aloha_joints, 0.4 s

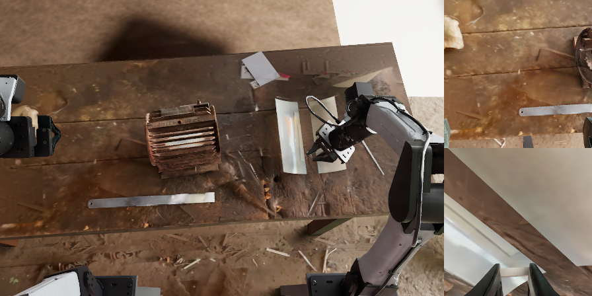R joints -3 114 75 -55 -26 39, 342 -253 36, -4 44 -90, -69 -67 -29, 22. L joints 14 76 99 -84 7 12, 271 356 318, 48 0 -88, 0 -100 1, 98. Camera 5 9 872, 39 -1 -92, -1 -100 1
[0.236, 1.329, 1.722, -1.475, 0.115, 0.206, 1.00, -0.049, 1.985, 1.308, -0.960, -0.450, 0.687, 0.22]

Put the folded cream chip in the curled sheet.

[0.236, 1.329, 1.722, -1.475, 0.115, 0.206, 1.00, -0.066, 2.019, 1.309, -0.961, -0.484, 0.670, 0.18]
